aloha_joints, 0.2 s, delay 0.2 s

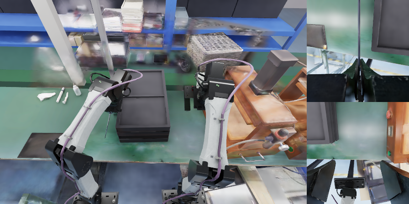R joints -12 86 115 -85 -5 -10, 292 -268 335, 56 -4 -83, -4 -100 2, 87. L joints -25 99 115 -85 -27 -15, 329 131 282, 48 27 -83, -1 -95 -32, 3. Camera -126 -49 865, 66 -3 -75, -4 -100 1
[-0.439, 1.732, 2.001, -1.478, -0.469, -0.261, 0.04, -0.215, 1.509, 2.009, -1.481, -0.082, -0.168, 1.00]

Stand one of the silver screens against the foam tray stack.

[-0.457, 1.682, 1.787, -1.327, -0.475, -0.277, 0.00, -0.215, 1.509, 2.009, -1.481, -0.082, -0.168, 1.00]
